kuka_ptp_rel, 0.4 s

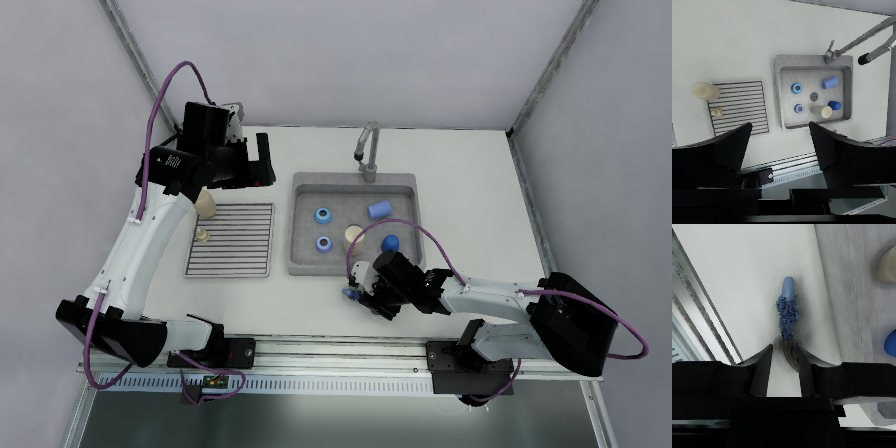R joints 55 72 24 -10 -10 -13, 127 -88 18, 17 53 -83, 95 -32 -1, 37. L joints -17 75 89 -58 0 -18, 308 197 307, 68 -22 -71, -7 -97 23, 91. Camera -169 15 931, 50 0 -86, 1 -100 1

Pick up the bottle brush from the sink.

R: PTP_REL {A1 0.19, A2 -0.25, A3 -0.20, A4 0.17, A5 0.06, A6 0.11}
R: GRIP(35.6)
